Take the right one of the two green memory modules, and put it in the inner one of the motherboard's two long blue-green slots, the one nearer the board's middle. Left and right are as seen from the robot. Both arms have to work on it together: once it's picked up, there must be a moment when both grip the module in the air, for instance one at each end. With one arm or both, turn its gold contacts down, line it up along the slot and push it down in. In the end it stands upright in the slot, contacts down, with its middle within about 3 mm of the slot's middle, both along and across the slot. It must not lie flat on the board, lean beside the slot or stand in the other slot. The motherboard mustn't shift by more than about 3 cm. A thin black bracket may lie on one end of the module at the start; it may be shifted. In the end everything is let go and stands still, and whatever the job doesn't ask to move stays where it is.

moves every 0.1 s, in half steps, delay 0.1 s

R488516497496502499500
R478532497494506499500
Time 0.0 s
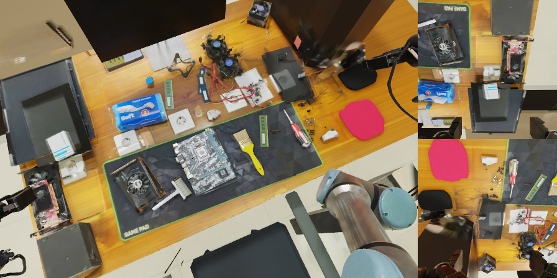C571 R613673365479589541408497460087 L394667274483587547407502462088

R450570493486514497490
R424606490479520495490
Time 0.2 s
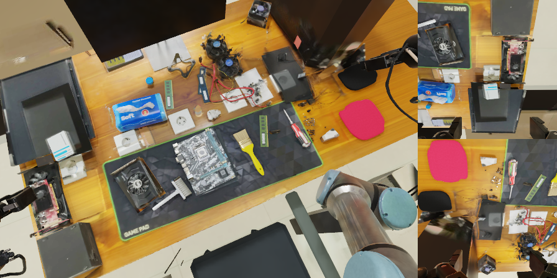C571 R611674365480589540408497461087 L394667274483587547407502462088

R403636485473526492482
R387656481467530491482
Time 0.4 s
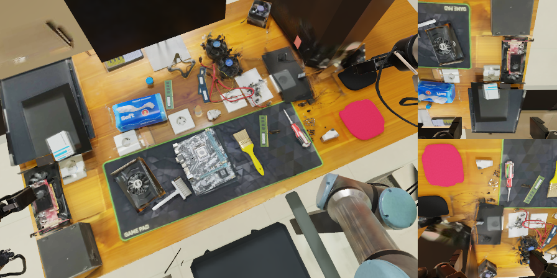C571 R608680365482591537407496464084 L394667274483587547407502462088

R380668480465532490480
R376674479465534490484
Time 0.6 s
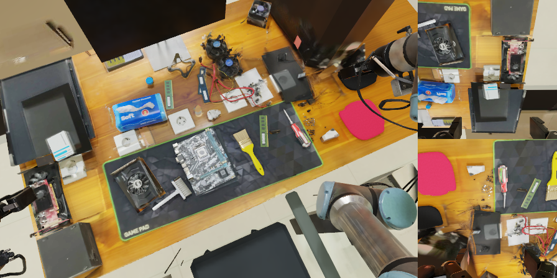C571 R601689364485594532405495470075 L394667274483587547407502462088

R372676478465534490481
R372678478465534490484
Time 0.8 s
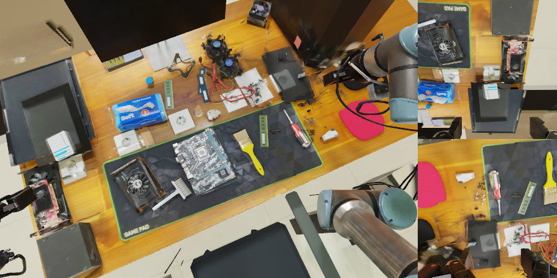C571 R594699363489596526403495478067 L394667274483587547407502462088

R372678478466534488482
R372678476464532488485
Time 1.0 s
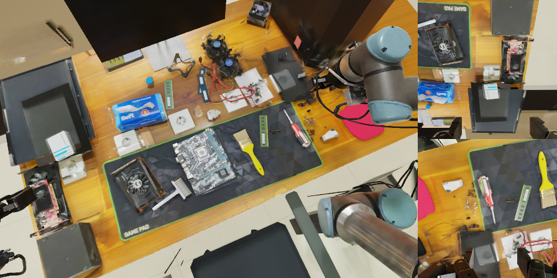C571 R586710361492598519401495485059 L394667274483587547407502462088

R374682476468530489484
R378684477469528491488
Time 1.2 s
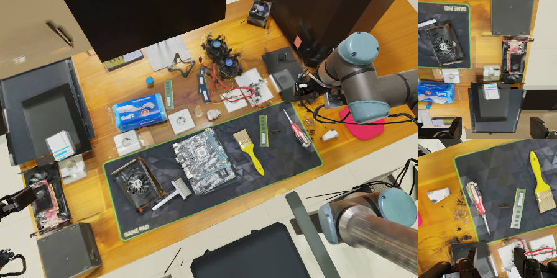C571 R578720360496599512400497492051 L394667274483587547407502462088

R388684479477522493491
R398684482483516494494
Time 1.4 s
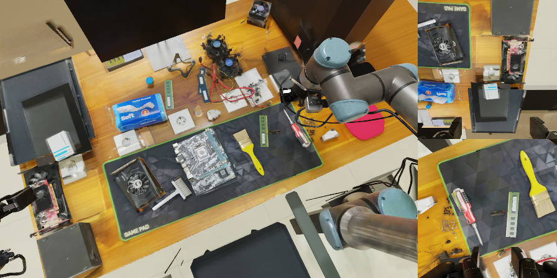C571 R571731359498600506400498498044 L394667274483587547407502462088

R414666483491510496500
R427648486494506499500
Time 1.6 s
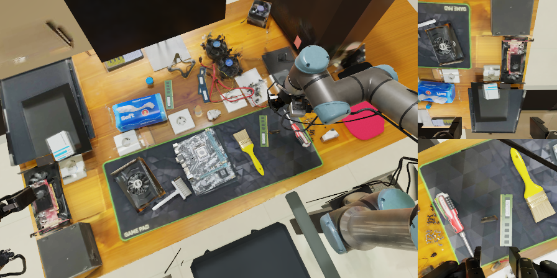C571 R564742358499600502400499502040 L394667274483587547407502462088

R447614488
R463586492
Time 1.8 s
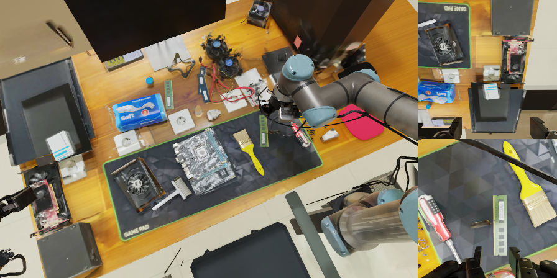C571 R560751357500600500400500504040 L394667274483587547407502462088

R477556495
R486534497
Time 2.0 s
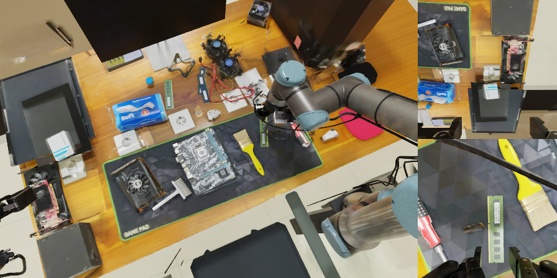C571 R557757357500600500400500504040 L394667274483587547407502462088

R492518498
R496510499
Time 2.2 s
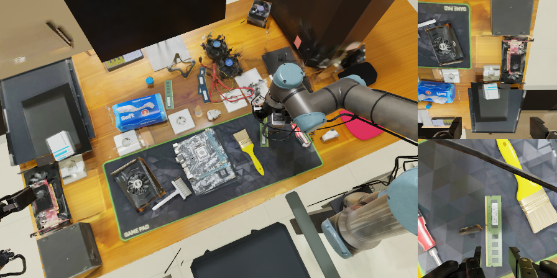C571 R556759357500600500400500504040 L394667274483587547407502462088

R498504500
hold
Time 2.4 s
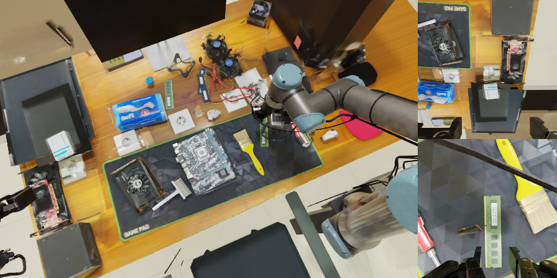C571 R556760357500600500400500504040 L394667274483587547407502462088

hold
hold
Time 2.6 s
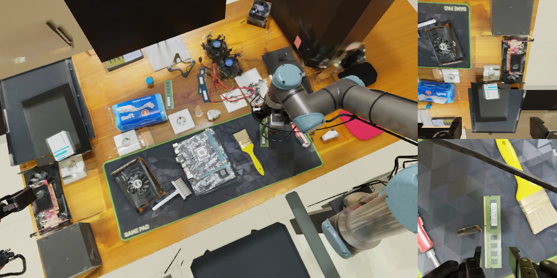C571 R556760357500600500400500504040 L394667274483587547407502462088

hold
R499508504
R500518508500498500500
R500538516500496498500
R501554523
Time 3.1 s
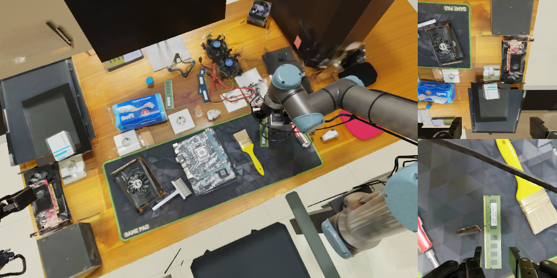C571 R556761357500600500400500504040 L394667274483587547407502462088

R504562521
R502566517500496500500
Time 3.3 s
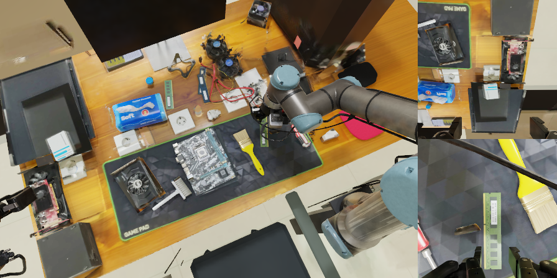C571 R556764358500600500400500503040 L394667274483587547407502462088

R504554511
R503542507
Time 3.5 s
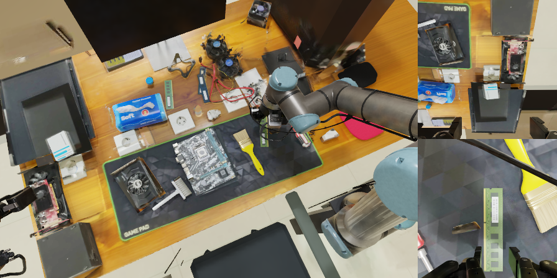C571 R556768359500600500400500502040 L394667274483587547407502462088

R501530504
R502522502
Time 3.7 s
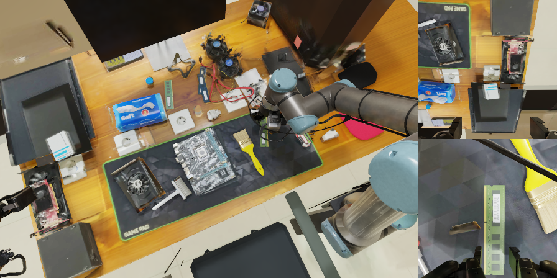C571 R556771360500600500400500502040 L394667274483587547407502462088

R502516502
R502512500
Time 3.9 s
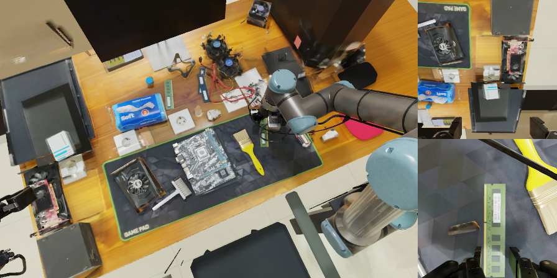C571 R556772360500600500400500502040 L394667274483587547407502462088

R502508500
R500506500
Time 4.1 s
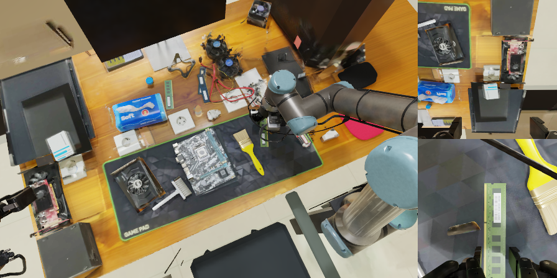C571 R556773360500600500400500502040 L394667274483587547407502462088

hold
hold
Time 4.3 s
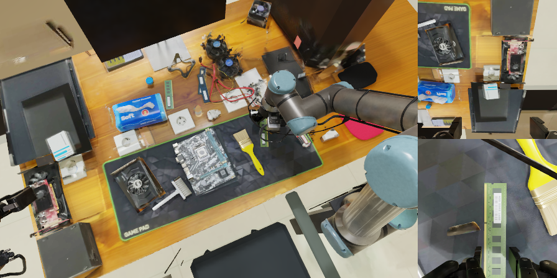C571 R556773360500600500400500502040 L394667274483587547407502462088

hold
R500502500
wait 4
R502502500
hold
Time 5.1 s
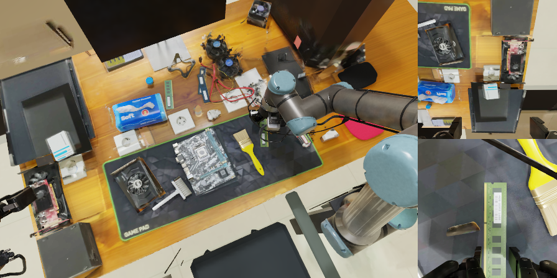C571 R556774360500600500400500502040 L394667274483587547407502462088

hold
hold
hold
hold
R500502502
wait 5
R498494500
R498486500
R498488500
R498490500
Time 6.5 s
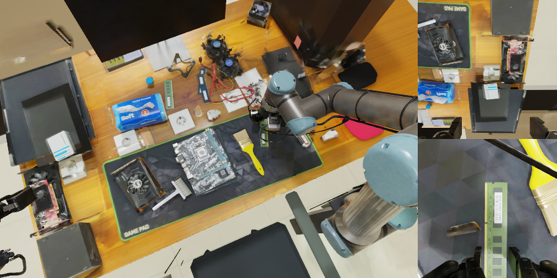C571 R556774360500600499400500501040 L394667274483587547407502462088

R498494502
R498500502
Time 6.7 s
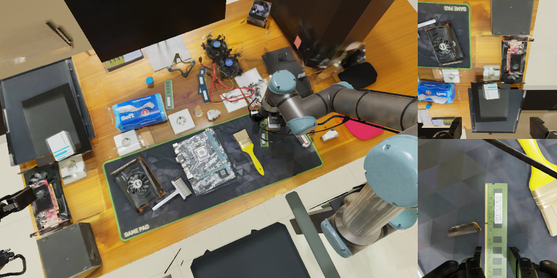C571 R556774360500600499400500501040 L394667274483587547407502462088

hold
hold
hold
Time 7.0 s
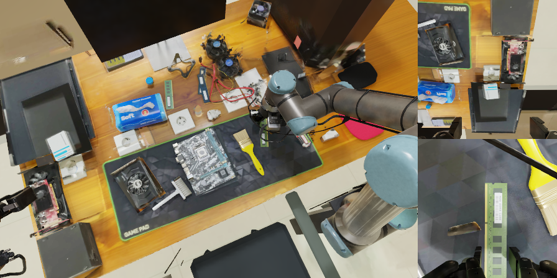C571 R556774360500600500400500501040 L394667274483587547407502462088

hold
hold
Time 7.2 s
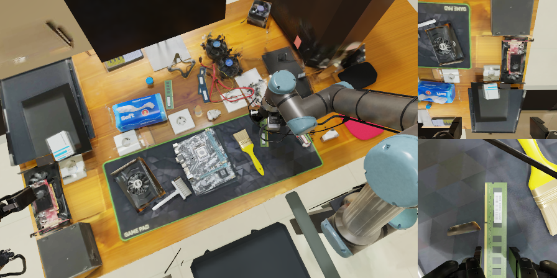C571 R556774360500600500400500501040 L394667274483587547407502462088

hold
R498500500
R500502500
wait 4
R500500500500500498482
R500500500500500498482
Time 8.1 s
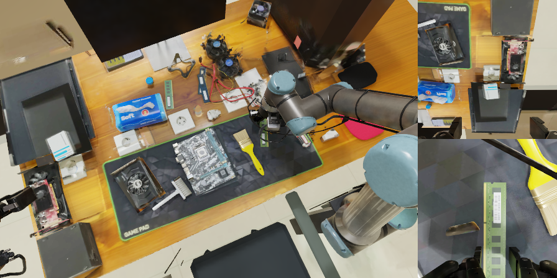C571 R556774360500600500400500502040 L394667274483587547407502462088

R500500500500500500482
hold
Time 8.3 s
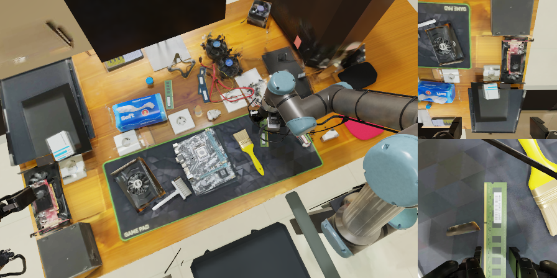C571 R556774360500600500400500501035 L394667274483587547407502462088

R500500500500500500491
R500500500500500500492
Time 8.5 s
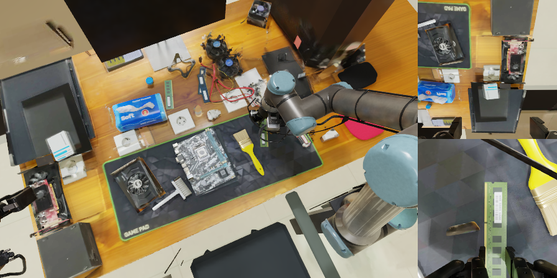C571 R556774360500600500400500501029 L394667274483587547407502462088

R500500500500500500492
R500500500500500500492
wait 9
R500498500
R500496500
R500494500
R500490500
R500488500
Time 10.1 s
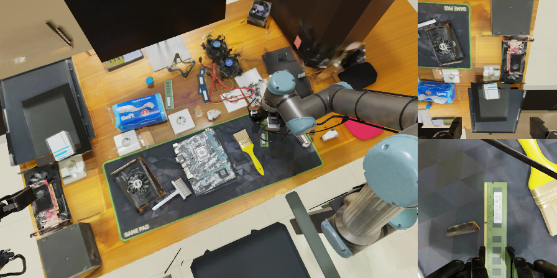C571 R556774360501600500400501501029 L394667274483587547407502462088

R500484502 L518510510499500496500
R500480502 L536518520498502489500
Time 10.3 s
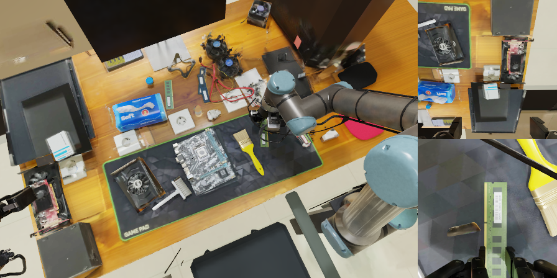C571 R556773360501600500400501501029 L394667274483587547407502462088

R500472502 L582542545497504477489
R500464502 L623562566493506466489
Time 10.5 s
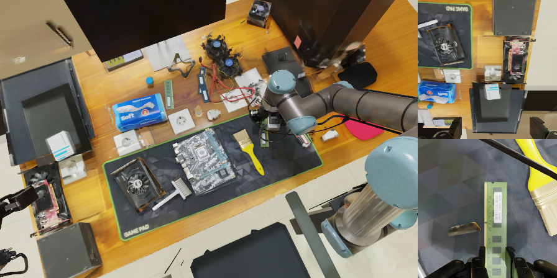C571 R556773359501600500400501501029 L396667275484587547407503463088

R500434502 L657578586493508456480
R498408502 L679590597491508449480
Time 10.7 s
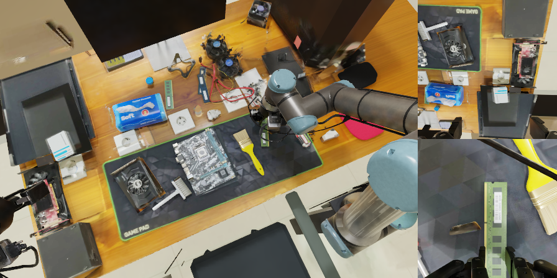C571 R556771359501600500400501501029 L402671278490588546407509464085

R482378496500496508490 L693596602491508447476
R467358491499492514490 L700598605490508444482
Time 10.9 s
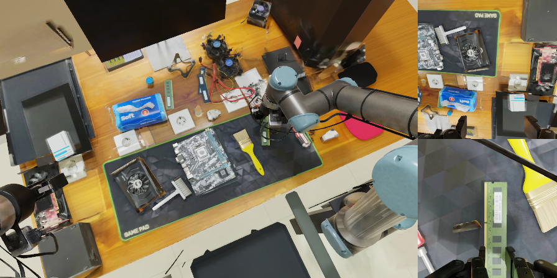C571 R556766359501600500400501501029 L413676284500589545408518465075

R427368476494482529490 L704600606490510444477
R393384464490474545490 L704600604490510443483
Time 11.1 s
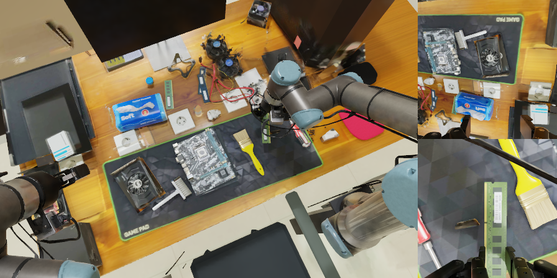C571 R554758359498600499400498500029 L424682291512590543410528466066

R363408452488468557490 L706600605490510443477
R345426443485462566490 L704600604490510443483
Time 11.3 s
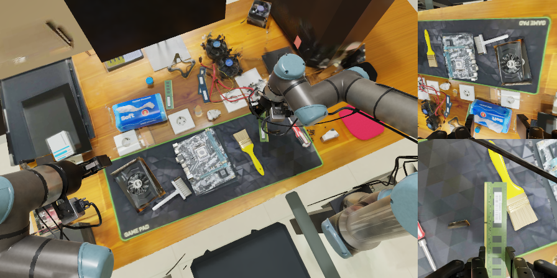C571 R549751357490599497401490496029 L437688297523588541413538467057

R333438439487460571490 L704600604490510443478
R327444438486458573490 L704600604490510443483
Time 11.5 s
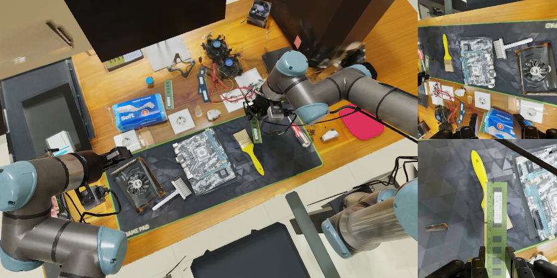C571 R539747354477597492403477489029 L449694304534586539418547468048

R329448440486458573490 L702604604489510446479
R333452441485460570490 L699610601491508449485
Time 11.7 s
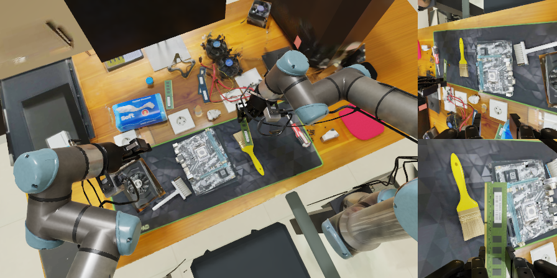C571 R529743350464592487409462482029 L461699311545581536423556469040

R352458447486464564490 L689620593493506459486
R369462453488468557490 L678630586495506468491
